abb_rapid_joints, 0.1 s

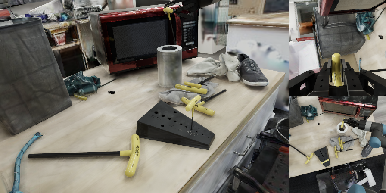R joints -216 -65 91 -90 -14 -19, 703 -56 296, 50 84 -21, -22 -11 -97, 14. Camera 194 575 369, 65 -59 -48, -70 -71 -8
MoveAbsJ [-216.5,-64.7,90.9,-90.2,-13.5,-19.1], vmax, fine, tool0;
g_MoveTo 13.5;

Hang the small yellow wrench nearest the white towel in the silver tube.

MoveAbsJ [-216.2,-64.2,96.3,-101.1,-9.7,-14.9], vmax, fine, tool0;
g_MoveTo 0.2;
